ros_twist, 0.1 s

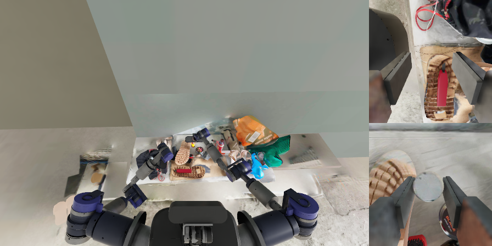R 729 -60 103, 49 1 -87, 3 -100 0, 30. L 430 167 170, 0 0 -100, 100 -1 0, 44. Camera -108 40 1339, 65 -1 -76, -1 -100 1

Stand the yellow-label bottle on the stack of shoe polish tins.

right_twist: {linear: {x: -0.005, y: -0.007, z: 0.059}, angular: {x: 0.00, y: 0.00, z: 0.00}}
right_gripper: {position: 0.000}
left_twist: {linear: {x: 0.000, y: 0.000, z: 0.000}, angular: {x: 0.00, y: 0.00, z: 0.00}}
left_gripper: {position: 0.042}
